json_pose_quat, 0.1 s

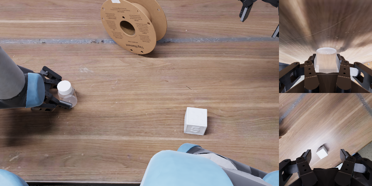R 331 -240 310, 2 2 -100, -64 -77 -2, 62. L 335 212 24, -1 -82 -57, 100 0 0, 42. Camera -122 -1 722, 56 1 -83, 1 -100 0
{"right": {"position": [0.331, -0.240, 0.310], "rotation": [0.011, -0.941, 0.338, -0.004], "gripper": 0.062}, "left": {"position": [0.335, 0.212, 0.024], "rotation": [0.325, 0.627, 0.627, -0.329], "gripper": 0.042}}

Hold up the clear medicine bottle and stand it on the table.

{"right": {"position": [0.331, -0.240, 0.309]}, "left": {"position": [0.336, 0.212, 0.025], "rotation": [0.326, 0.627, 0.626, -0.329], "gripper": 0.002}}
